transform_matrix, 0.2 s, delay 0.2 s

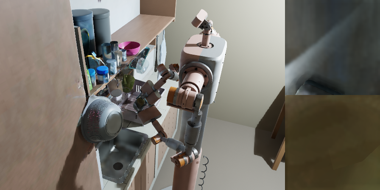R 381 -18 426, 60 6 -80, 73 -46 51, 70. L 383 -20 423, 78 -51 36, 56 83 -5, 74. Camera -158 1287 1452, 31 -77 -56, -93 -37 0
right matrix: 0.338 0.728 0.597 0.381 0.884 -0.463 0.064 -0.018 0.323 0.506 -0.800 0.426; gripper: 0.070
left matrix: 0.273 0.563 0.780 0.383 -0.240 0.825 -0.512 -0.020 -0.932 -0.047 0.360 0.423; gripper: 0.074

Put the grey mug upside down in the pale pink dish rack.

right matrix: 0.338 0.727 0.598 0.381 0.884 -0.463 0.063 -0.019 0.323 0.507 -0.799 0.426; gripper: 0.045
left matrix: 0.273 0.563 0.780 0.376 -0.238 0.825 -0.512 -0.015 -0.932 -0.046 0.360 0.420; gripper: 0.078
